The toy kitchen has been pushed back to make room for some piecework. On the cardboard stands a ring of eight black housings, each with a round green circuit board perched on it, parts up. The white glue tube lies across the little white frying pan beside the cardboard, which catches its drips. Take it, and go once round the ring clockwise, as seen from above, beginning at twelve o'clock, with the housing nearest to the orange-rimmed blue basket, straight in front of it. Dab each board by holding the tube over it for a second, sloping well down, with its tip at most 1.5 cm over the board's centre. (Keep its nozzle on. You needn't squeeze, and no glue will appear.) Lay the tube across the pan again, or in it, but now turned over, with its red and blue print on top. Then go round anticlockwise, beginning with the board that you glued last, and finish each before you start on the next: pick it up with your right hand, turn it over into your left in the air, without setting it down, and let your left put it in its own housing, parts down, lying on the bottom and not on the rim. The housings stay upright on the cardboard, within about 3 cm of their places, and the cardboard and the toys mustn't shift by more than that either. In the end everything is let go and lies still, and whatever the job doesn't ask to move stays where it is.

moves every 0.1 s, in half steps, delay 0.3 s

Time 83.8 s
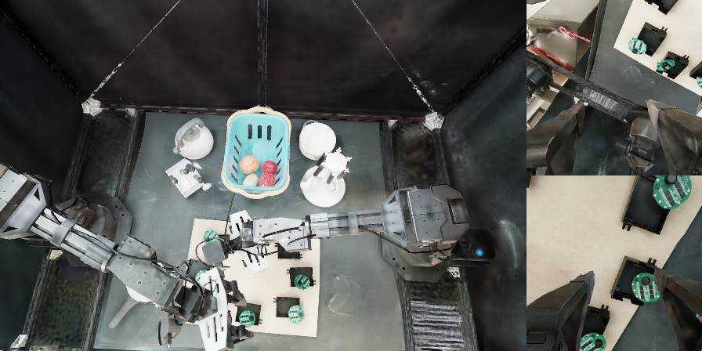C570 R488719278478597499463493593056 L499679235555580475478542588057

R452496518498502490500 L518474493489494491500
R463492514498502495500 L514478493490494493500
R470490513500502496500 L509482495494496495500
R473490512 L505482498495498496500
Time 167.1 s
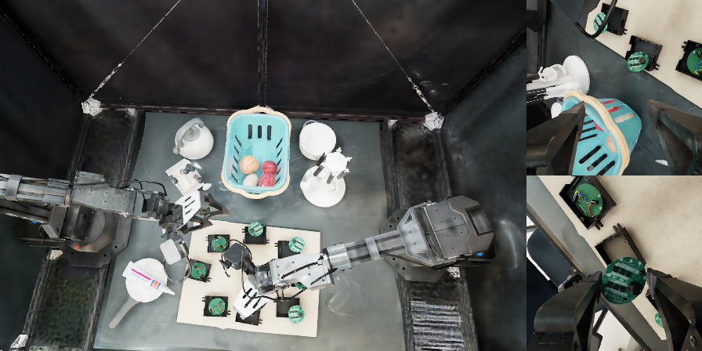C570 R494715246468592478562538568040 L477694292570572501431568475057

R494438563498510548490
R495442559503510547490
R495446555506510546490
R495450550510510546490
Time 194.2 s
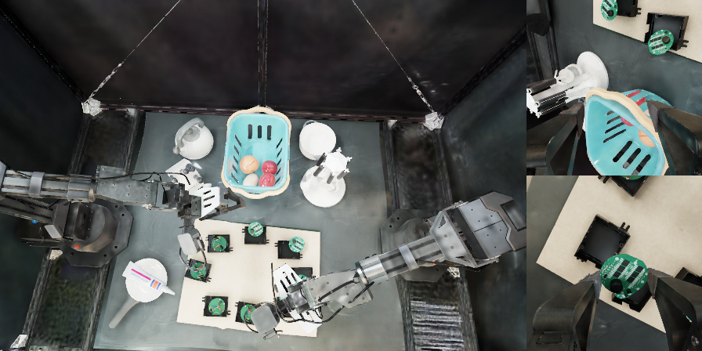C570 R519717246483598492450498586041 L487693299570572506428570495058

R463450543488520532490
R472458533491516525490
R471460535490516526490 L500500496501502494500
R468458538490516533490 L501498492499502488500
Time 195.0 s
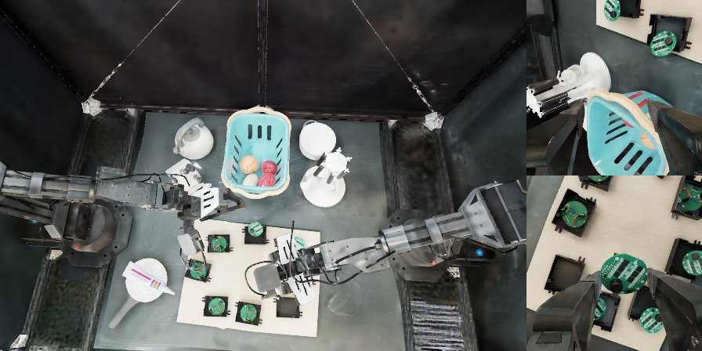C570 R508703259450586488469495595041 L488694298573569505431573495058

R470458533489514545490 L500486461492506459500
R473462532489512545490 L498486460492508459500
R474464528489512545490 L499484458495508458500
R478466525490512546490 L497488457498508460500
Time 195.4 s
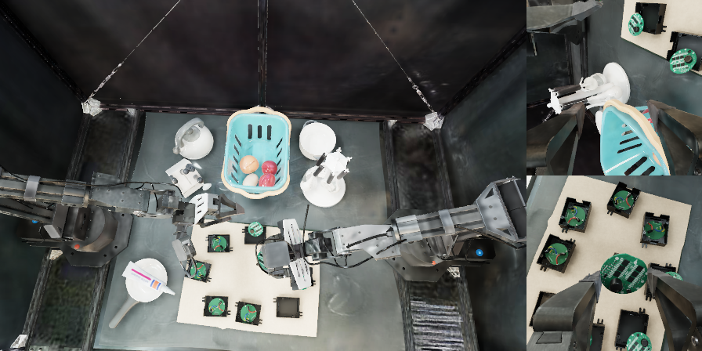C570 R502696267429570490480494598041 L488692293585552500448585494058

R486476516492508532490 L497496468499504473500
R491480511493504530490 L496498474502502477500
R491482509493504530490 L497500477504498477500
R491486511496504529490 L498500475504498477500
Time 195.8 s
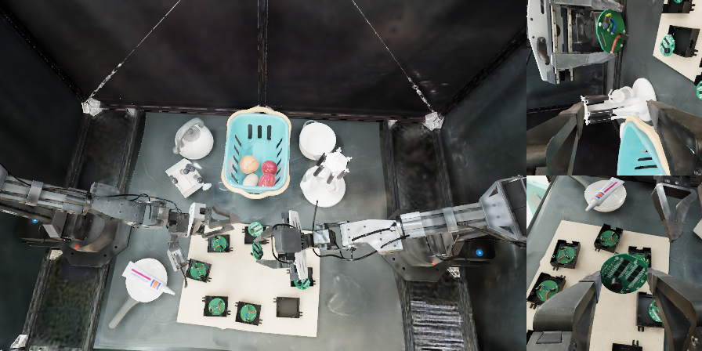C570 R498692272413549492488496599041 L489689287596529496471595492058

R492490507495502526490 L497502477505498480500
R492494507495502526490 L496502479508498482500
R493498506494502528490 L496500480508496482500
R494498504495502522490 L494502484506498487500
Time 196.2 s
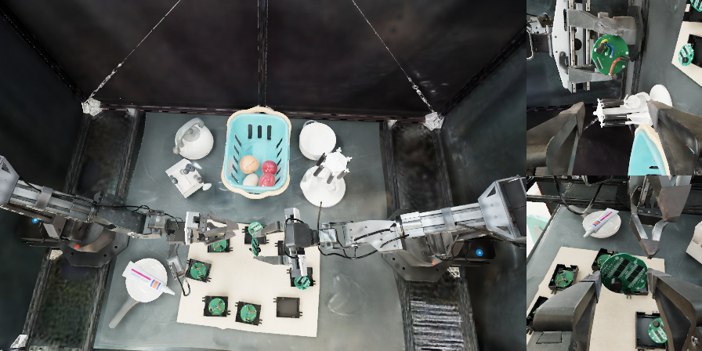C570 R497688273406532492491498600041 L489688283599515497485599494058

R497498503493502525490 L495504487507498490500
R498500504491502531490 L496504489509498491500
R498500504492502527490 L496504489505498494500
R500500504495500522490 L495506491
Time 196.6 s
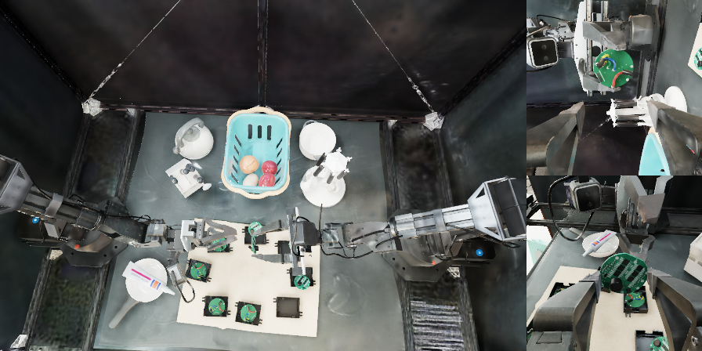C570 R496687274402517492492498600041 L489687281600505500495600497058

R501502503497500512490 L496506494
R499504502 L496506494
R500506500 L496506494
R500506500 L496508494
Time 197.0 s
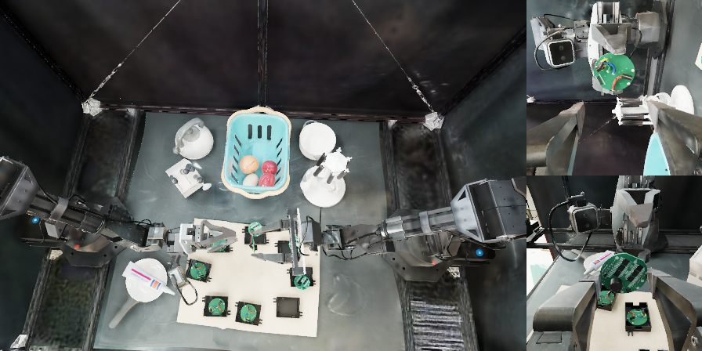C570 R496686275400502493493500600041 L489686280600501501499600498058

R500506500 L498504495
R500506500 L497502497
R500504500
hold
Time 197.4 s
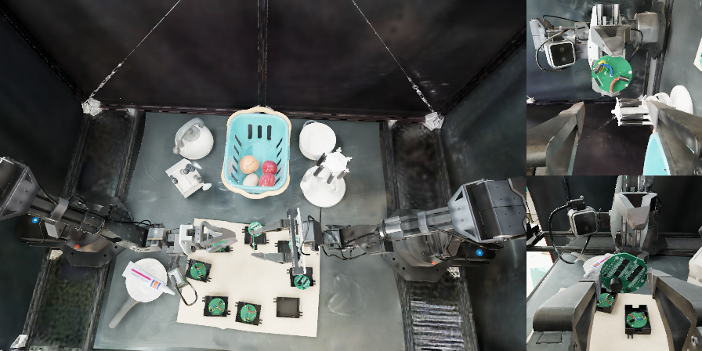C570 R496686275400500493493500600041 L489687280600501501499600499058

hold
hold
hold
L512500497
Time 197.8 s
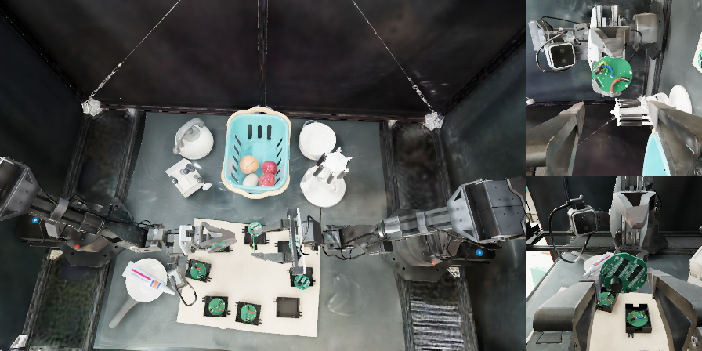C570 R496687275400500493493501600041 L489687279600501501499600499058

L525498494502500501500
L535496490
L539492491500500500500
L536492492
L531492494
L528492497
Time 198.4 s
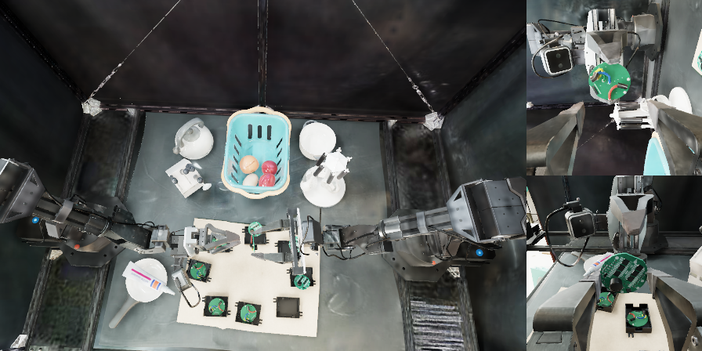C570 R496687275400500493493501600041 L492688278600503500497600501058

L523492497500500500500
L521492498
L522490499
L522490499
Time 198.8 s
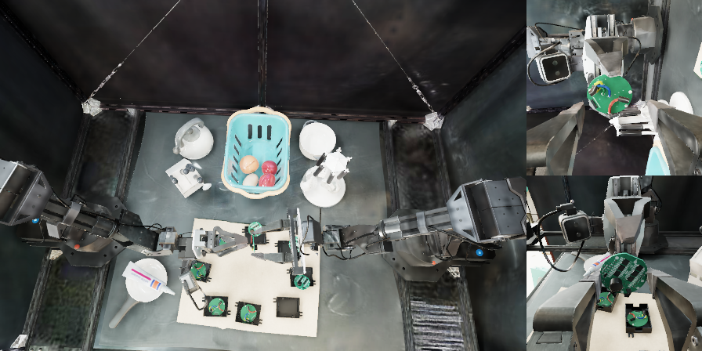C570 R496687275400500493493501600041 L496688277600503500497600501058

L520490500
L514490502
L510490502
L507490503
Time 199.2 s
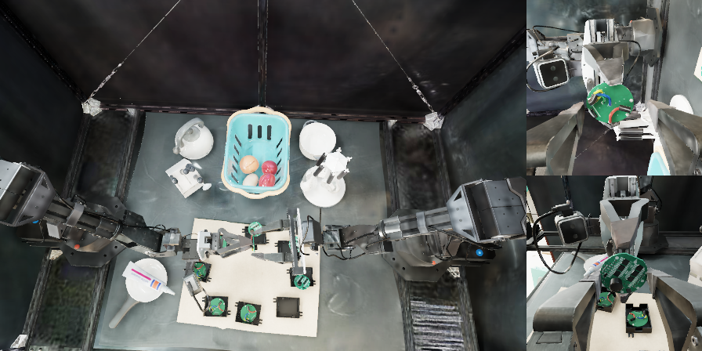C570 R496687275400500493493501600041 L498688276600504500496600501058

L509490504
L509490504
L505494502
L503496503
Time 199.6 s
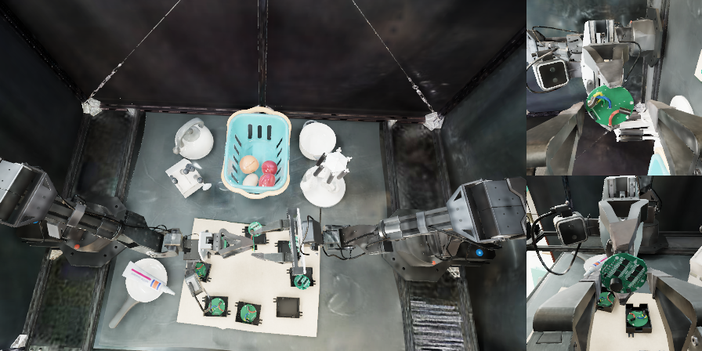C570 R496687275400500493493501600041 L499688276600504500496600501058

L501498503
hold
hold
hold
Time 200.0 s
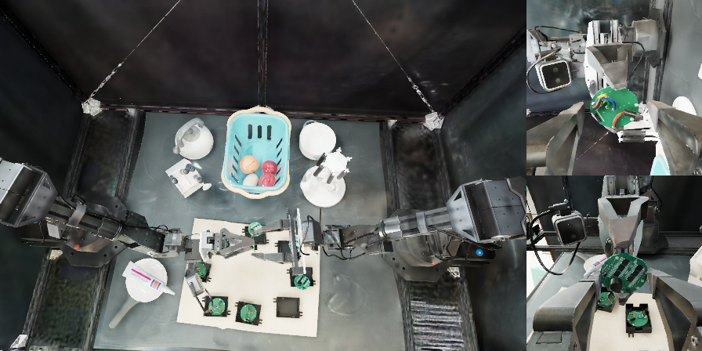C570 R496687275400500493493501600041 L500687276600503500497600501058

hold
L500498500500500500474
L500498500500500500474
L500498500500500500486
L500498500500500500490
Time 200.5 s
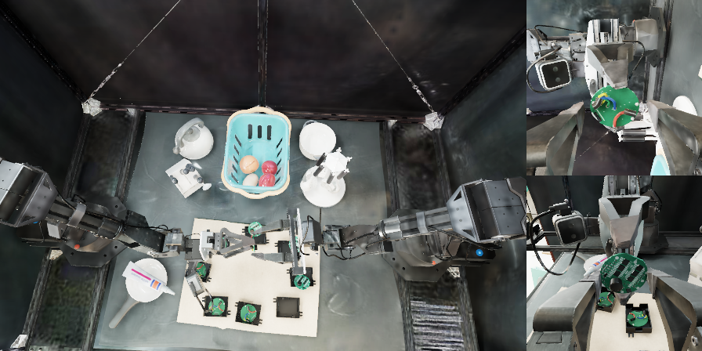C570 R496687275400500493493501600041 L500687276600503500497600501052

L500500500500500500490
L500500500500500500490
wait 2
R500500500500500500514
R500500500500500500514
R500500500498500499510
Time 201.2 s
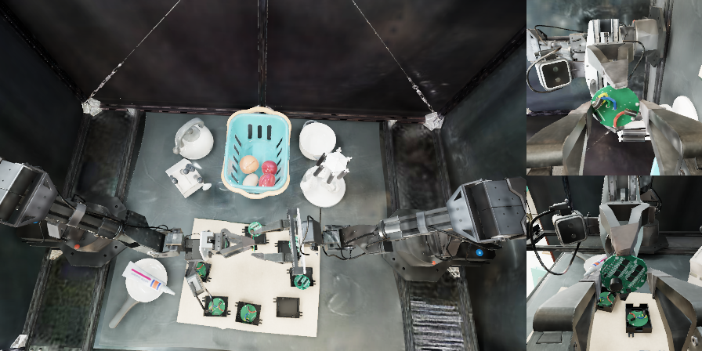C570 R496687275400501493493501600041 L500687276600503500497600501043

hold
hold
hold
hold
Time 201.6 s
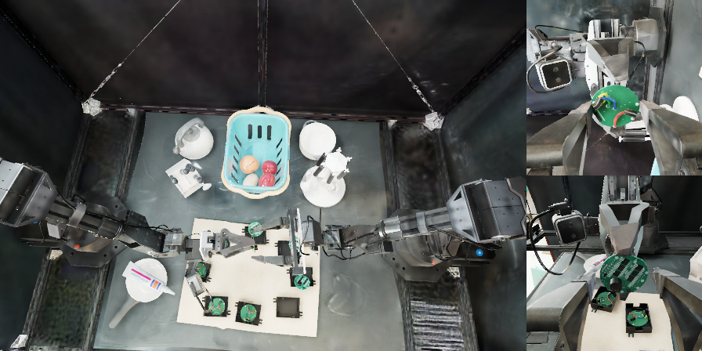C570 R496687275400501493493501600054 L500687276600503500497600501043

R514498502
R526498501
R555498500
R574502500498498499500
R560498498
R560510489497496492500 L502504496497500503490
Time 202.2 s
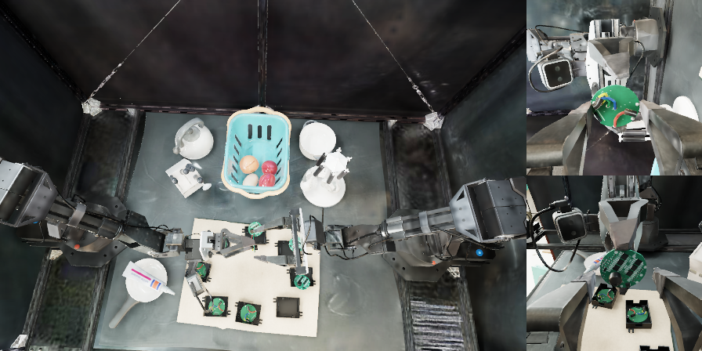C570 R498687275400501493493502600054 L500687276600503500497600501043

R568522480491494485500 L504506495495502506490
R561524477491492485500 L505506494493502506490
R559530467489490480500 L508510488488506512490
R563540462488488473500 L511514481483508519490
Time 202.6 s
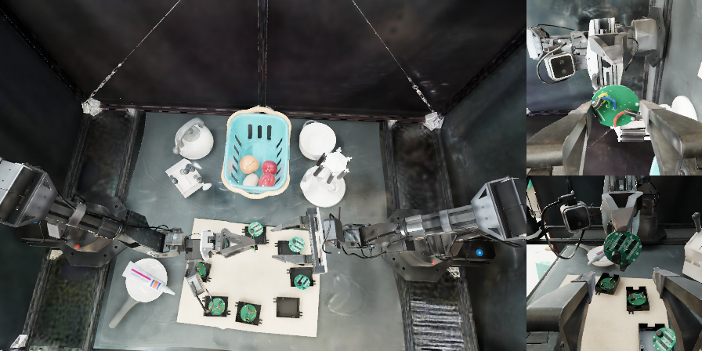C570 R509688275400504492492504600054 L500688276600504500496600500043

R555536465489490475500 L509510484486506516490
R555538465488490473500 L511508481483506519490
R561544462486490467500 L515510476479508523490
R549538469492492474500 L511506481483506519490
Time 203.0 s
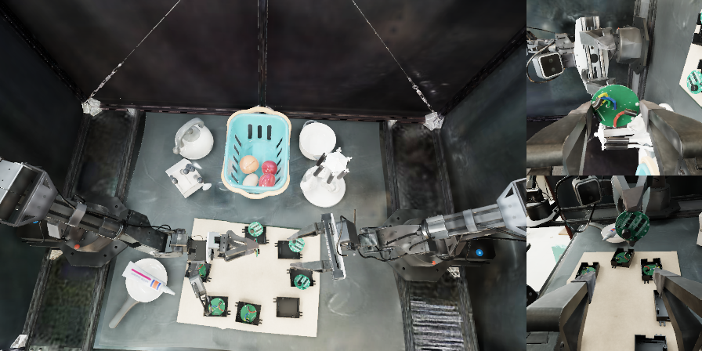C570 R519692270402515487488513598054 L501691274599514496486599494043

R551540468492492470500 L513510480486506522490
R557542466488492464500 L516514474481504527490
R563548462488492459500 L519520471478504534490
R563548462488492458500 L519524467479504537490
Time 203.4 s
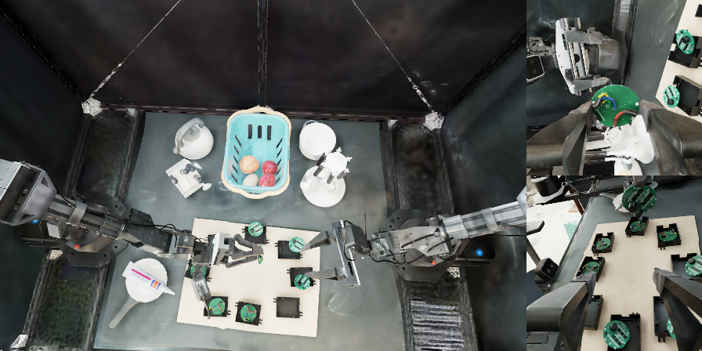C570 R528698265406529481487523597054 L504695270596527490472595484043

R560546463490494454500 L518530469483502538490
R556542468494496456500 L519530467483502538490
R546530470495498456500 L519532467482500540490
R539524471495500458500 L519532467484500541490
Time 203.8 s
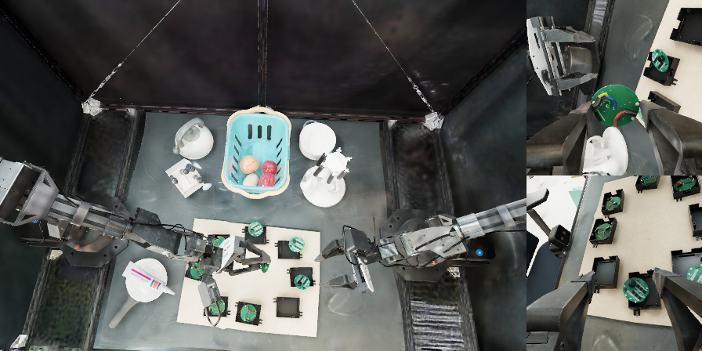C570 R538705259416548474492535593054 L506699265588544484453584474043

R533518475496504459500 L520530465486498542490
R529516478497508457500 L521530468486496542490
R523514482501510459500 L519530467490496542490
R518512484503510460500 L520528465492496542490
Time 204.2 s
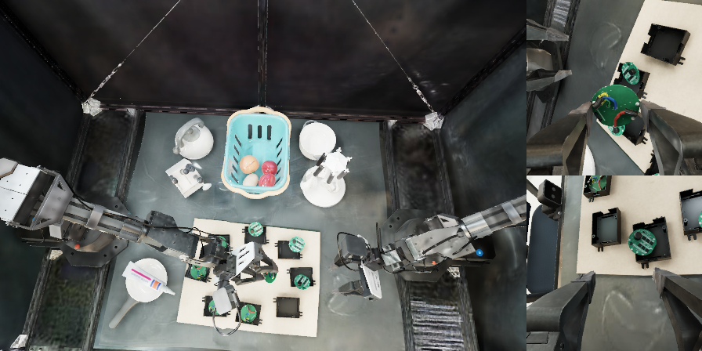C570 R546711255432568472503540591054 L509706259575563478434567466043

R512508488504512462500 L520526465495496541490
R509506491506514463500 L518526464497496540490
R506502492505510474500 L517526462499494541490
R503500493504506482500 L517524457502494540490
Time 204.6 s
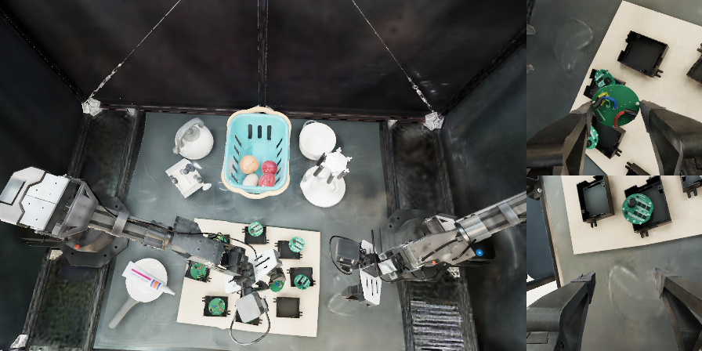C570 R551714253449583476521539590054 L513712254556579476420544459043

R499500493504500491500 L518524455504494539490
R496498494 L515522456507494538490
R496498494 L510510467506496525490
R498498495 L508504473506496520490
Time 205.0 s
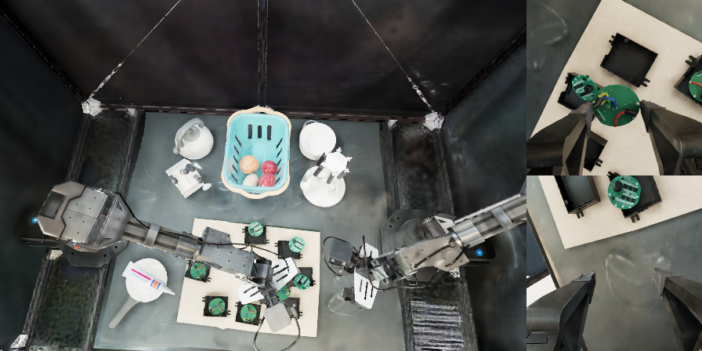C570 R552714253461590481534533588054 L516718249535591478414522454043

R496498494 L510502472505496518490
R498498495 L508504473507496518490
L504498476505498513490
L502494477504500511490
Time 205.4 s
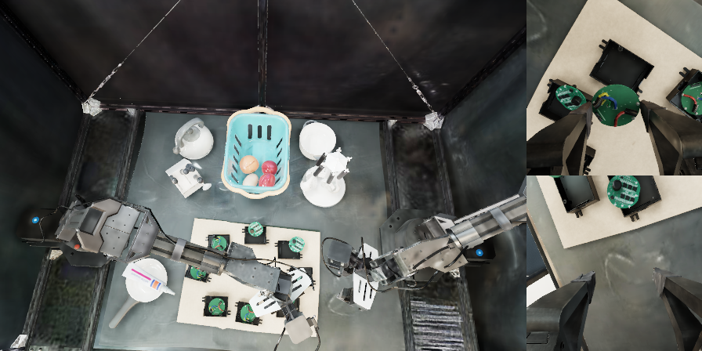C570 R552714252462591482534532588054 L518723245519597483414508450043

L504492477505500509490
L505494478505498509490
L502494477505498509490
L500492480504500506490
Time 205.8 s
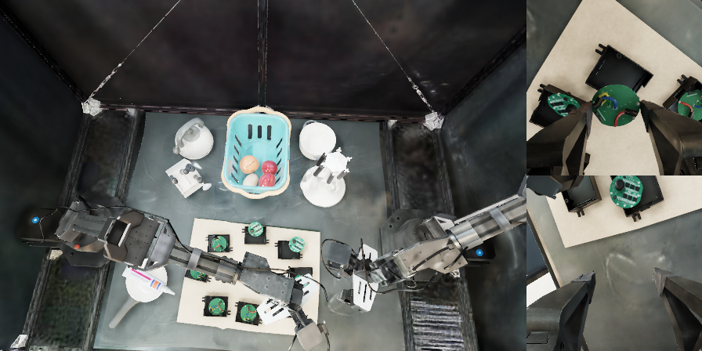C570 R552714252462591482533532589054 L519725243509599487415501447043

L499488482505500504490
L500484485
L499482487
L499482488
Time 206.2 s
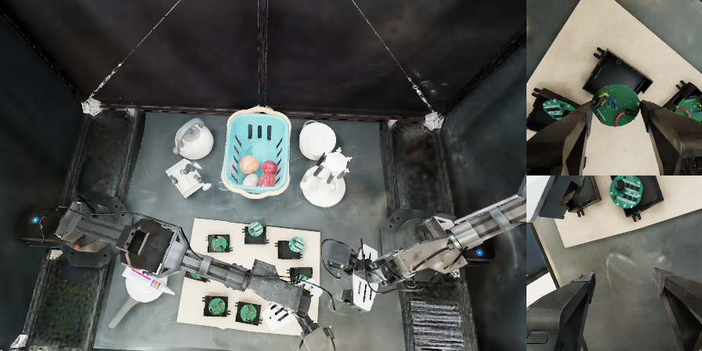C570 R552714252462591482533532589054 L520727241503599491417497445043

L499482488
L497482488
L499484488
L500486491
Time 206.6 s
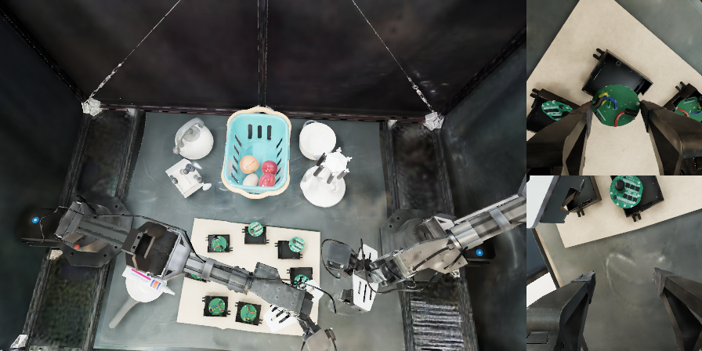C570 R552714252462591482533532589054 L520727241502600492417497444043

L501486498
L502486501
L502488501
L503488503
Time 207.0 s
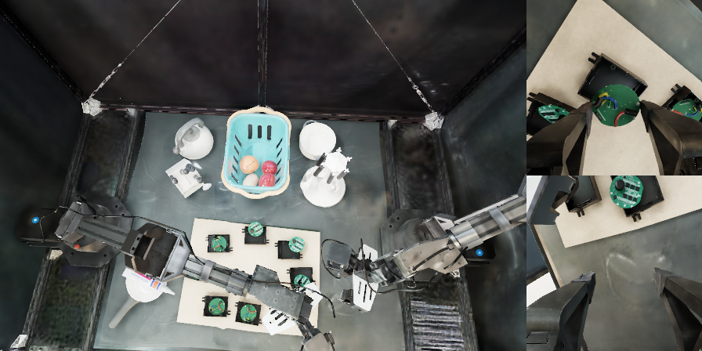C570 R552714252462591482533532589054 L519727239502600492416497445043

L502494501
hold
hold
hold
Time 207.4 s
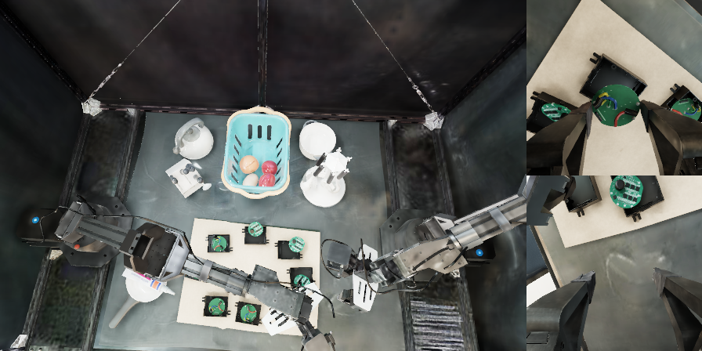C570 R552714252462591482533532589054 L520726239503600491416498445043

hold
hold
hold
hold
L499504502
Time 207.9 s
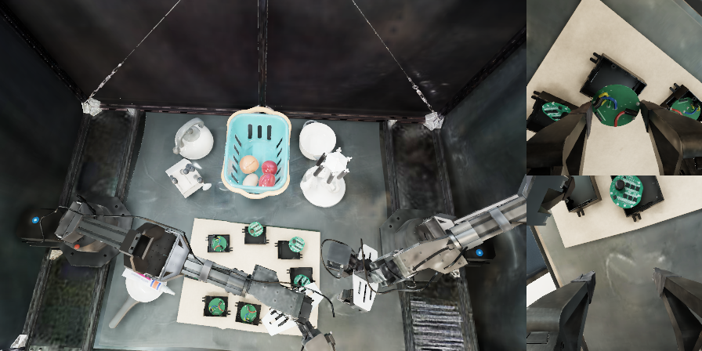C570 R552714252462591482533532589054 L520725239503600491416498445043

L499504502
L499516502
L499526502499500502490
L497534501
L495538502
L493536501
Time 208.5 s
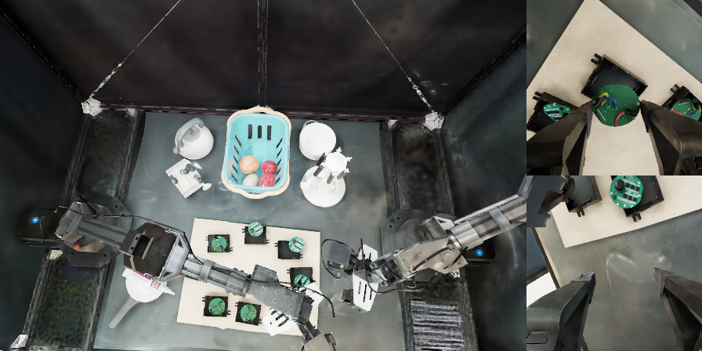C570 R552714252462591482533532589054 L520725239504600491416498445043

L493530501499504502490
L496524500
L496514500
L496514500
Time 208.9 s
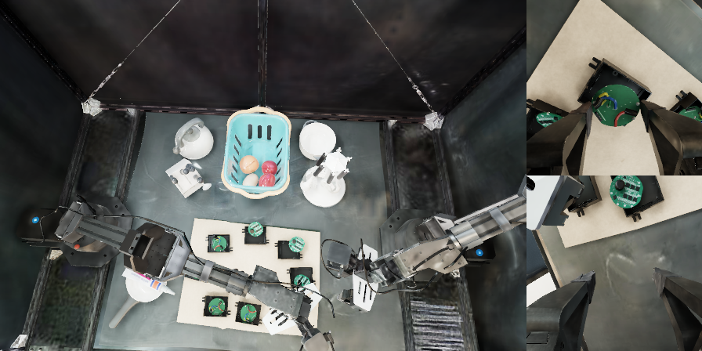C570 R552714252462591482533532589054 L520731239503600491416498445043

L497514501
L497514501
L496512505
L495512502
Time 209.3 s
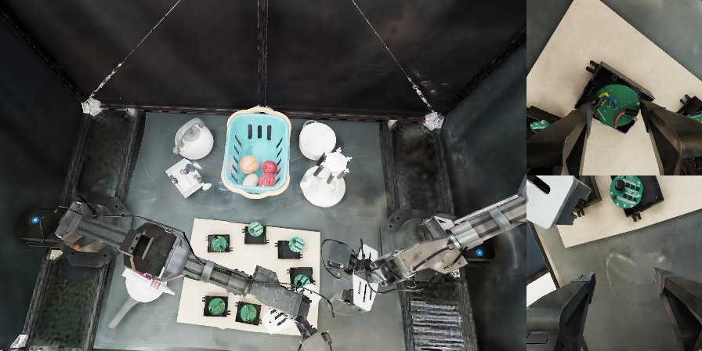C570 R552714252462591482533532589054 L520733239503599491416498446043

L495508502
L495506502
L495504502
L497504501
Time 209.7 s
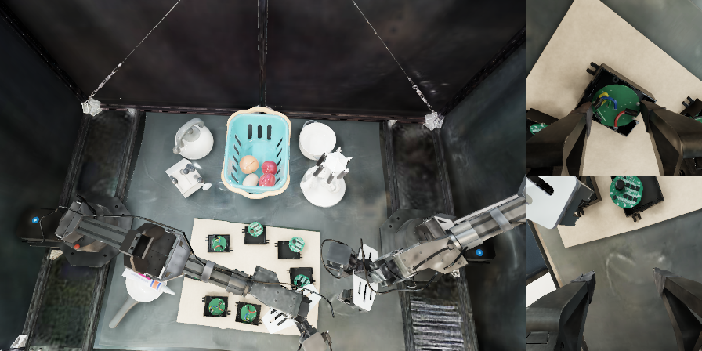C570 R552714252462591482533532589054 L520734239504599490416498446043

L497502501
hold
hold
hold
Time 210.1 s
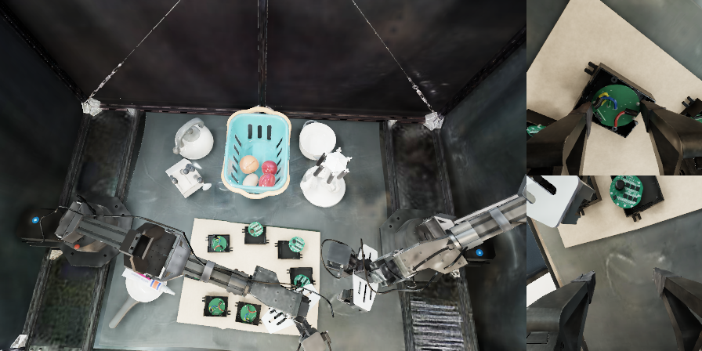C570 R552714252462591482533532589054 L520735239503599490416497446043

L502496501
L502496501
hold
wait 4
L500500500499500502514
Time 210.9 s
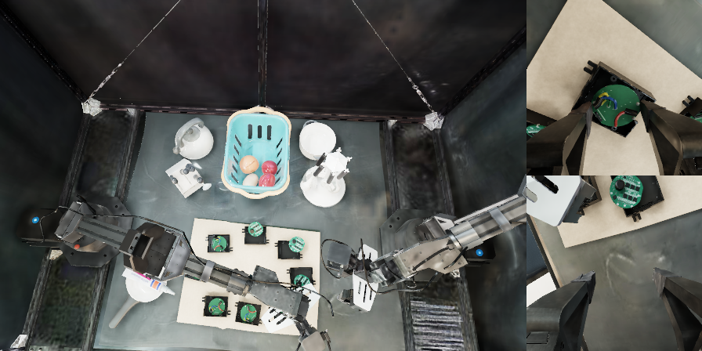C570 R552714252462591482533532589054 L519735239503600491416497446043

L500500500499500502506
hold
hold
hold
L500504500
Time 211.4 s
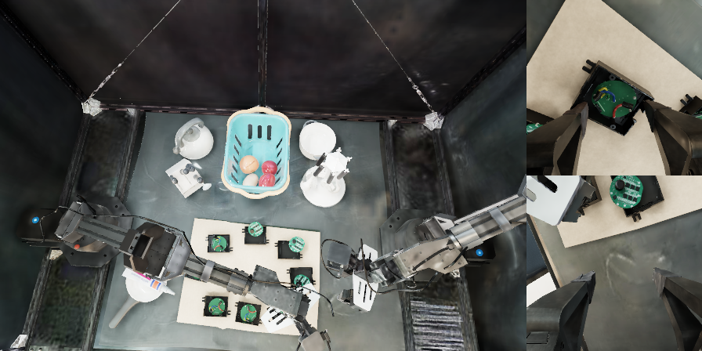C570 R552714252462591482533532589054 L519735239502599490416496446050

L499506497
L500508500
L499508502
L497510501
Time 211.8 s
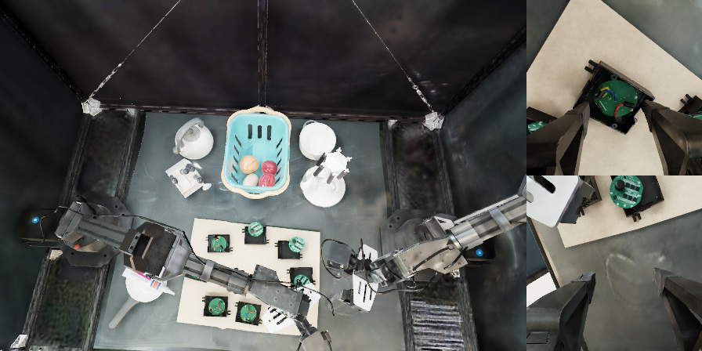C570 R552714252462591482533532589054 L520734239503599490416497446049

L498508499
L498508499
L498504499
hold
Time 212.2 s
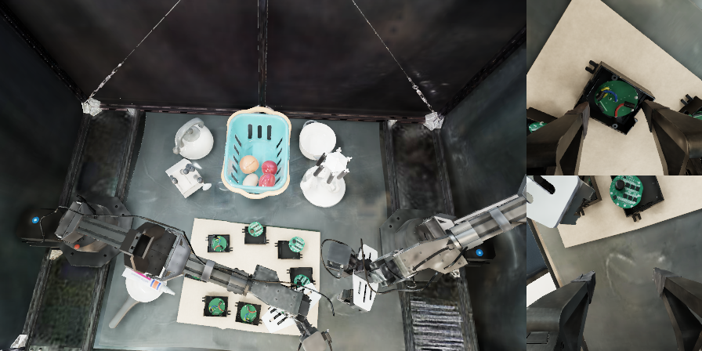C570 R552714252462591482533532589054 L520734239503599490416497446049

hold
L500488500
L498480499
L496462505499500497509
L495444506498500495509
L488430517495498487506
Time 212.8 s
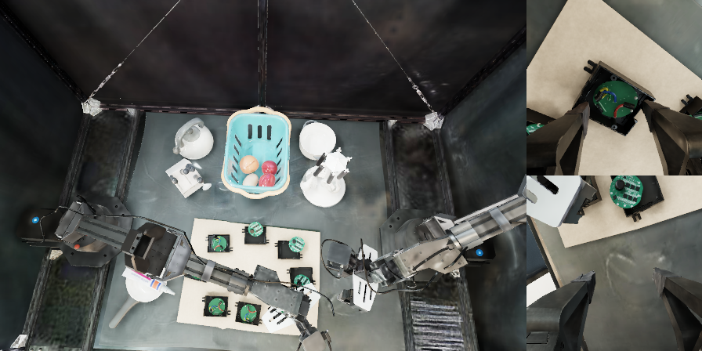C570 R552714252462591482533532589054 L519735239502600490416496446049

L479430528491498481500
L469430539490498474500
L462434546489498471500
L472450533492498479500
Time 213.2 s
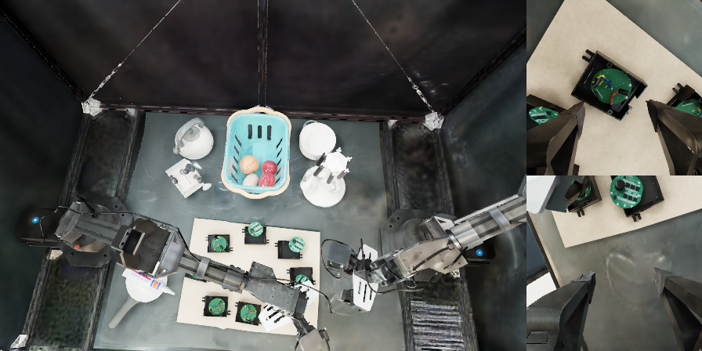C570 R552714252462591482533532589054 L517729241504599489416498446057

L469452534493498477500
L460454541493498473500
L463454538493498473500
L463452543493498471500
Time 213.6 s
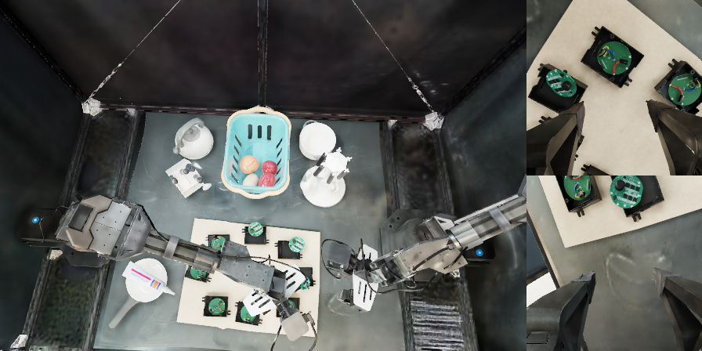C570 R552714252462591482533532589054 L513720248519597484417507445057

L457454547494498469500
L464460536496498474500
R491504500502502496500 L463462538498496471500
R484508502501506492500 L457460542498496466500
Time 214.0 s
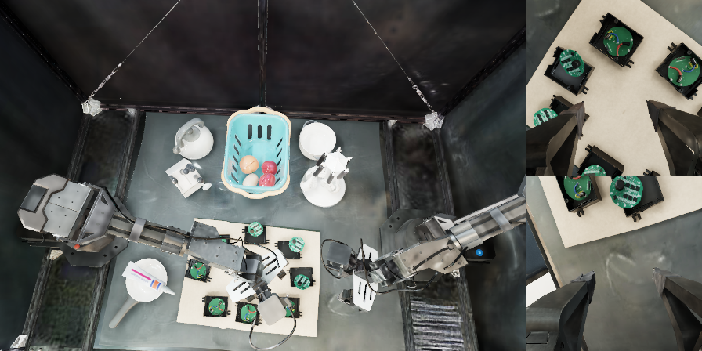C570 R552714252462591482533532589054 L507712254535591480419519444057

R486506502501504492500 L470470533498498475500
R471510507505508485500 L471472535499496473500
R454516510510512478500 L463474538499496469500
R439524514511514470500 L462464542501496459500
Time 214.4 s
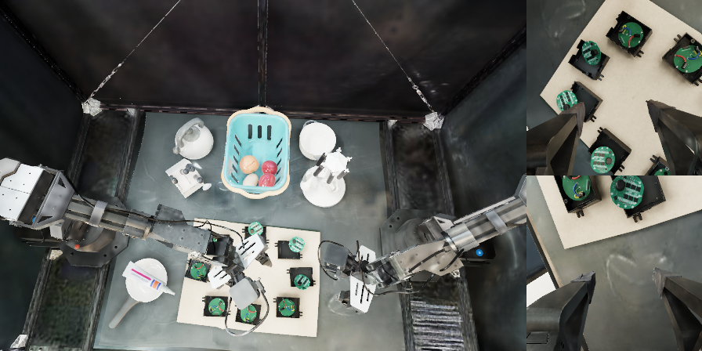C570 R551715251465592483535530589054 L501704261553582479425533443057

R432526515510516467500 L461466544503494460500
R453518512506512476500 L474484528502496475500
R458516510505510478500 L479490523504496477500
R459516508505508478500 L479492523504496476500
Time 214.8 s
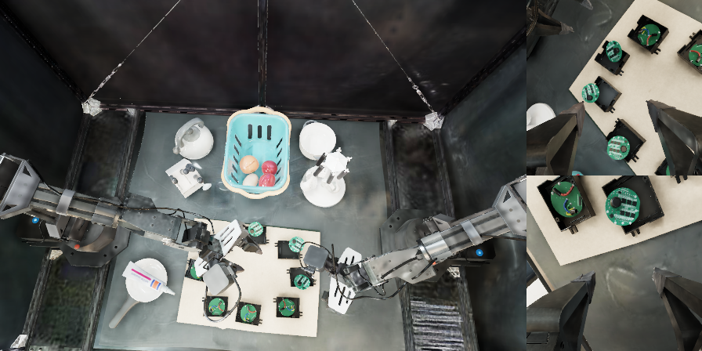C570 R543719252478597489544520588054 L496696267570569480435549441057

R463512510504506482500 L479494521505498478500
R471506511504506486500 L481494522507496475500
R476504509502504490500 L481498522505496474500
R483502508501504492500 L483498519504496476500
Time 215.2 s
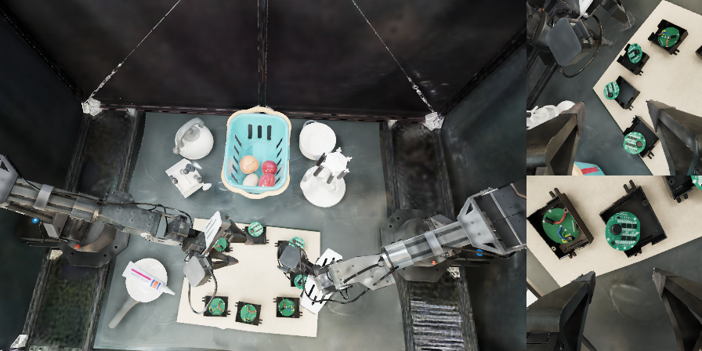C570 R535723253491599494551510586054 L493691271581556483446560441057

R490500507 L485502515505496478500
R495496506 L487504514507496479500
R498494505 L488504512507498479500
R498492505 L488510508504498486500
